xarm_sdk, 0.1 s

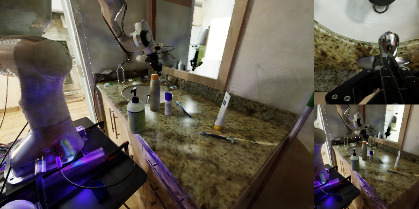R 672 114 121, 38 -12 -92, 26 97 -2, 10. Camera -18 -507 327, 66 61 -44, 68 -73 2
arm.set_servo_cartesian([672.3, 113.6, 120.9, -178.8, 23.3, 165.6])
arm.set_gripper_position(92)

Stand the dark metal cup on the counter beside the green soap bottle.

arm.set_servo_cartesian([622.2, 107.8, 82.7, -179.1, 9.3, 157.9])
arm.set_gripper_position(379)
